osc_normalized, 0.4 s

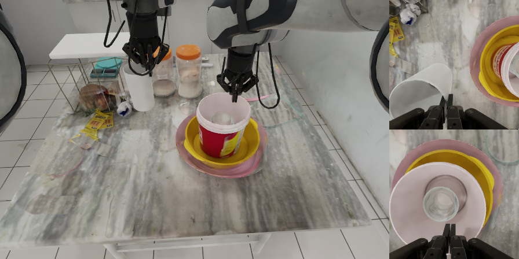R 588 -116 261, 0 0 -100, -1 -100 0, 4. L 589 153 359, 0 4 -100, 0 -100 -4, 5. Camera -4 0 717, 70 2 -72, 2 -100 -1

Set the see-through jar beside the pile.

[0.004, 0.082, -0.084, 0.000, 0.000, 0.000, 0.91, 0.000, 0.000, 0.000, 0.000, 0.000, 0.000, 0.99]
